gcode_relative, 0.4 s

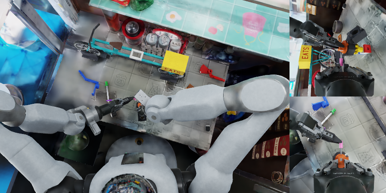R 309 -39 111, 20 20 -96, 70 -71 0, 18. L 344 7 110, 37 -86 -36, -26 27 -93, 9. Camera 160 -41 1182, 17 -1 -98, -6 -100 0

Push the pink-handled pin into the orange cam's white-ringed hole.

T1 G91 G1 X0.0 Y0.0 Z0.0 A0.0 B0.0 C0.0 S4.2
T2 G91 G1 X-4.3 Y-4.5 Z0.0 A0.0 B0.0 C0.0 S0.0
